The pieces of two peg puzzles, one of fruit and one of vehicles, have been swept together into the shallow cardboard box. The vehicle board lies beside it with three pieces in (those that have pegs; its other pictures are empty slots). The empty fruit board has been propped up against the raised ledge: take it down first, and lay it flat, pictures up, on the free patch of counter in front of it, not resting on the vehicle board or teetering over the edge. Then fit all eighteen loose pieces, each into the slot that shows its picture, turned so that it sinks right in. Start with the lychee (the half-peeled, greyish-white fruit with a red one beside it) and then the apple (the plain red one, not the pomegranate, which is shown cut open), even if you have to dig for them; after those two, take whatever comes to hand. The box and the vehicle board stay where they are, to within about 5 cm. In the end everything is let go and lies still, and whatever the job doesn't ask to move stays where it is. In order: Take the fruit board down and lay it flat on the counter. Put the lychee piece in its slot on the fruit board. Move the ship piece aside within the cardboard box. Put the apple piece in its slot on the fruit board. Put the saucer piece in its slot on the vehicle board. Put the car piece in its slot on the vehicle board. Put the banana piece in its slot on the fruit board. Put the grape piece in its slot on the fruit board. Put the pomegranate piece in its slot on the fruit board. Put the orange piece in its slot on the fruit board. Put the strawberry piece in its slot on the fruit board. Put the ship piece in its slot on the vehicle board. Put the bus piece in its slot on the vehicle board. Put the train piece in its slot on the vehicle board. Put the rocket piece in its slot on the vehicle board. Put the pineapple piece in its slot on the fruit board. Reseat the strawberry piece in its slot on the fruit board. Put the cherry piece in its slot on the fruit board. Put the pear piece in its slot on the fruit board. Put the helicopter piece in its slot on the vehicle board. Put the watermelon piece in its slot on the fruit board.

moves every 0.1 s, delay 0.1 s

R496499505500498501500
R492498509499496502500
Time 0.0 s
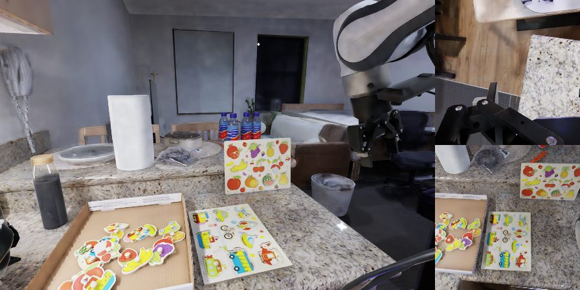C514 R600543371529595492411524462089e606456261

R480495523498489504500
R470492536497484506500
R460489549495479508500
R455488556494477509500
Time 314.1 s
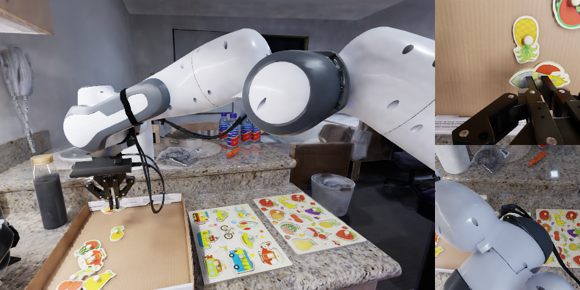C514 R422585395496600509404499472012e530502333

R498502501
R499501501
hold
hold
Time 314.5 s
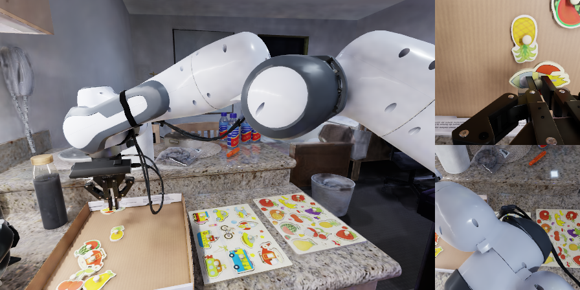C514 R422586395496600509404499472012e529503333

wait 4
R507500499
R514500500
R533500500
R552499501
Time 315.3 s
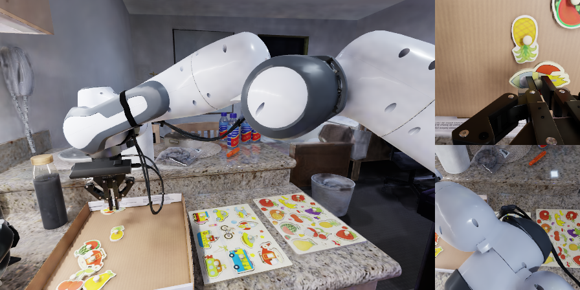C514 R422586395496600509404499472012e530502333

R574496501
R592494499501501499490
R604493494
R609493490
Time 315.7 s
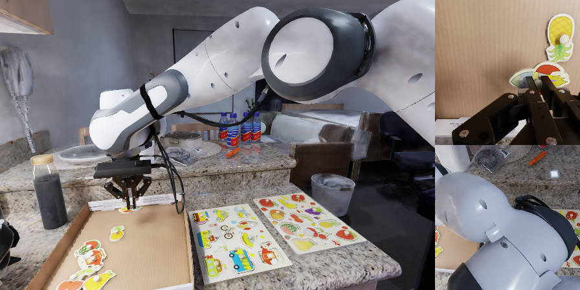C514 R437587399497599509404499473012e538488334

R611495486
R611496485
R609497484501500500490
R607497484
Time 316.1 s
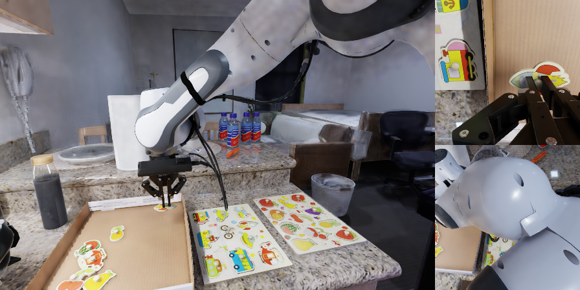C514 R464587400499600510404501473012e552471331

R604498484
R602500485
R600503485501500501490
R598505486
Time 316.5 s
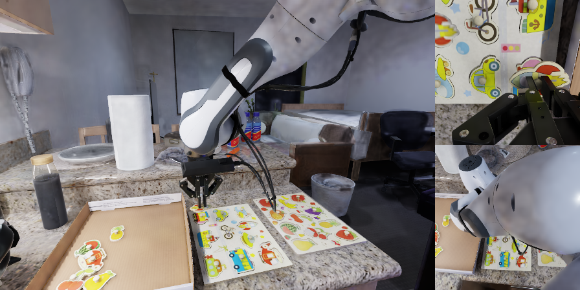C514 R492588400500600509404503474012e565461325

R588510486
R579513486
R560518485
R544522486
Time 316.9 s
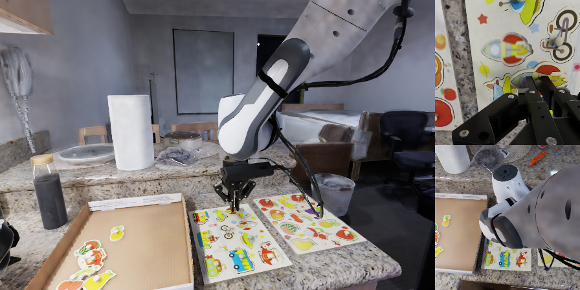C514 R516591400501600509404504474012e574456322

R526520486
R514517488
R508511491
R506507493
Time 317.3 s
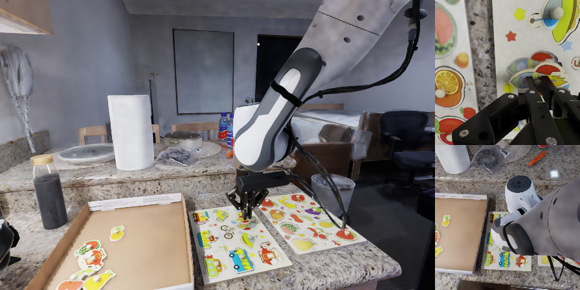C514 R524597398501600509404503474012e576455322

R505504494
R505503495
R505502495
R506503495
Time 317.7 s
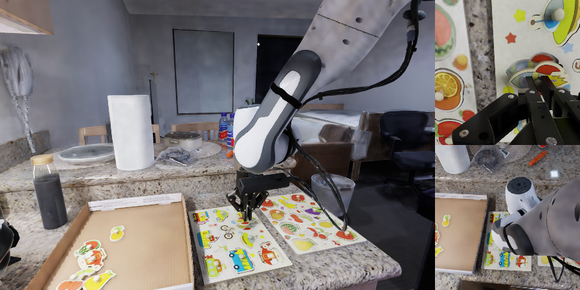C514 R524598398500600509404503474012e575456322

R506502495
R505500496
R504498497
R502496499
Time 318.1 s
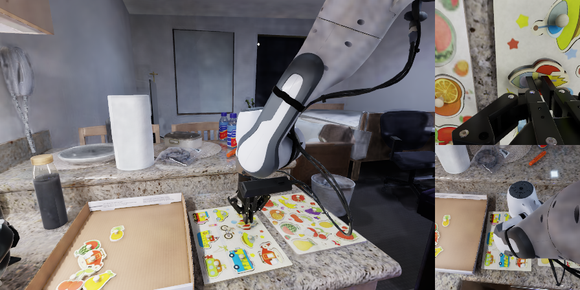C514 R525599397499599510404502474012e575456322

R501496499
R500496500
hold
hold
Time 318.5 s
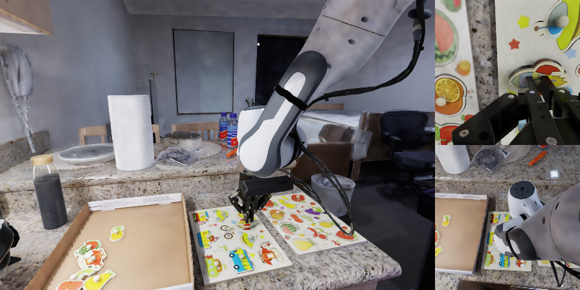C514 R525598397499599511404501474012e576455321

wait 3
R501503500500501499490
R501504500
R501504500
R501503501
R500503501
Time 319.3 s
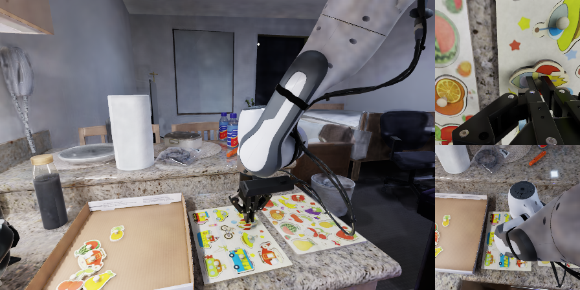C514 R525598397499599511404502474012e576455321

R500503502
R500503501
R499503501
R499502501
R498501501
R498501501
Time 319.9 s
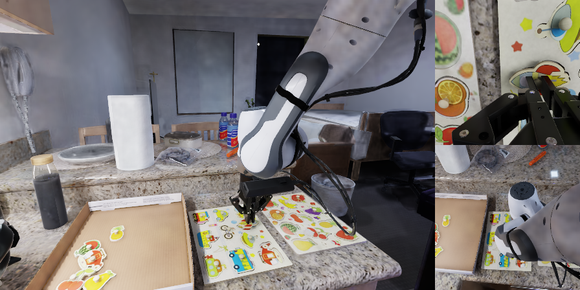C514 R526599397500599511403502474012e576455321

R498500502
R497500502
R497499502
R498500502
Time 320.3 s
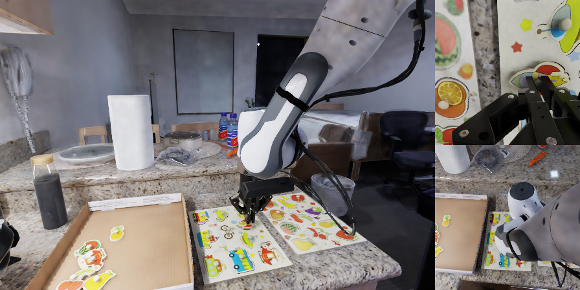C514 R526599397500599511403502474012e576455321

hold
hold
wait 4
R499499500501500499490
hold
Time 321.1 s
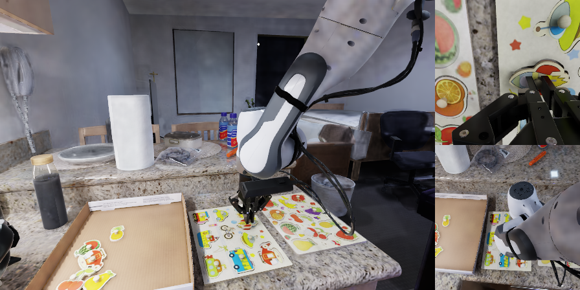C514 R525599397500599511403502474012e576455322

hold
hold
hold
hold
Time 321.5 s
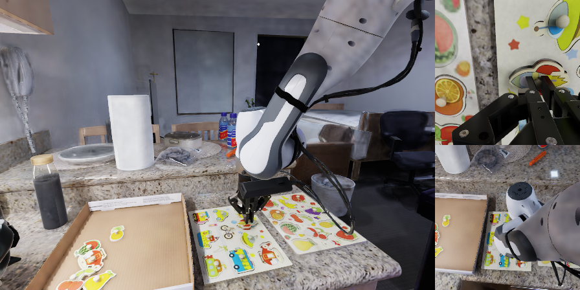C514 R525599397500599512403503474012e576455322

hold
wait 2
R500503499
R500506499
R500506499
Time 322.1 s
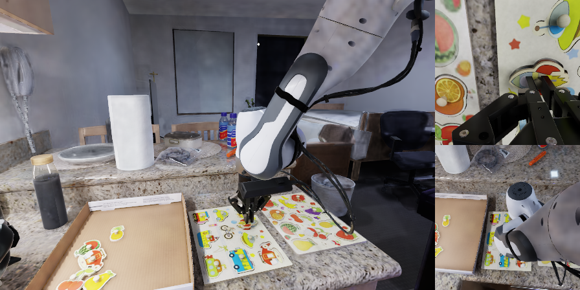C514 R525599397500599512403503475012e576455322

R500505499
R500503500
R499502501
R499501501
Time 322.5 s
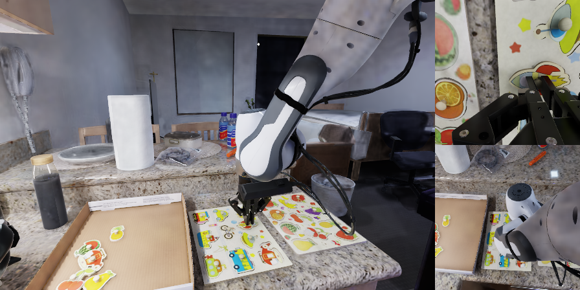C514 R525600397501599511403504475012e575456322

hold
hold
hold
hold
hold
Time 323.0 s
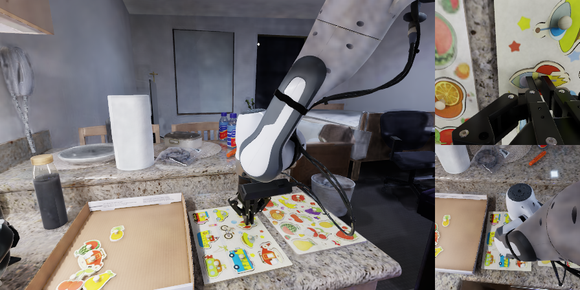C514 R525600397501599512403504475012e575456322

hold
hold
R500500500500501500515
R500500500501501500515
R500500500500500500515
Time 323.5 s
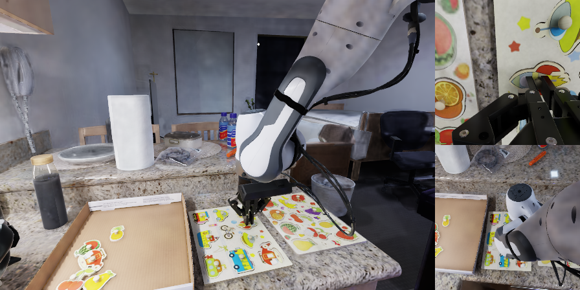C514 R525600397501599512403503475016e575456322

R500500499500500500506
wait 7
R501494499
R501487499
R497476499
R494465498500499499500
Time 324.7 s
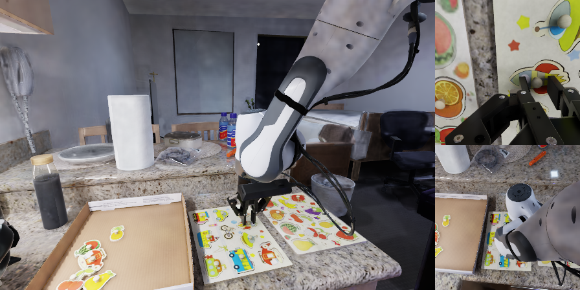C514 R525600397500599512403503475027e575456322

R477460495499495499500
R460459493498492499500
R440467491497488498500
R428475490496485498500
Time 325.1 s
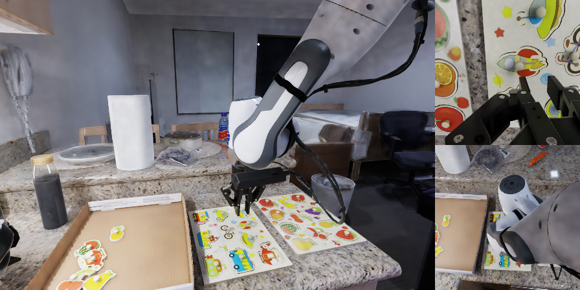C514 R518591397500599514404504471027e576454318

R421485491496484498500
R418493494495484498500
R417500496495483498500
R416504498494483498500
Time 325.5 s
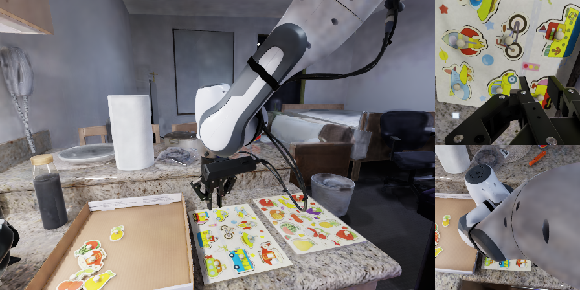C514 R495584393499599513410505457027e571456319

R415506499494483498500
R414506499495483498500
R413506499495483498500
R412506499495483498500
